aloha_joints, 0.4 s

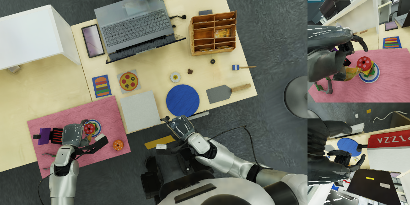R joints -5 0 44 -96 74 15 29, 279 -5 97, 18 30 -94, 94 22 25, 71, tips 23 94 133, 19 171 137, 2 107 74, -20 110 78, -39 109 74. L joints -27 46 -37 -82 -30 -12 -3, 398 344 94, -1 -19 -98, -100 5 0, 58, tips 55 -101 121, 63 -165 128, 28 -105 68, 7 -114 72, -12 -119 68. Camera 348 44 1263, 6 -2 -100, -34 -94 0
[-0.475, 0.802, -0.649, -1.425, -0.516, -0.209, -0.048, 0.60, 0.055, -0.101, 0.121, 0.063, -0.165, 0.128, 0.028, -0.105, 0.068, 0.007, -0.114, 0.072, -0.012, -0.119, 0.068, -0.088, 0.006, 0.760, -1.680, 1.298, 0.254, 0.511, 0.77, 0.023, 0.094, 0.133, 0.019, 0.171, 0.137, 0.002, 0.107, 0.074, -0.020, 0.110, 0.078, -0.039, 0.109, 0.074]

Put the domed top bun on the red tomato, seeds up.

[-0.452, 0.816, -0.644, -1.476, -0.526, -0.225, -0.028, 0.67, 0.055, -0.101, 0.121, 0.063, -0.165, 0.129, 0.028, -0.105, 0.068, 0.007, -0.114, 0.072, -0.012, -0.119, 0.068, -0.088, 0.006, 0.760, -1.680, 1.298, 0.254, 0.511, 0.79, 0.023, 0.094, 0.133, 0.019, 0.171, 0.137, 0.002, 0.107, 0.074, -0.020, 0.110, 0.078, -0.039, 0.109, 0.074]
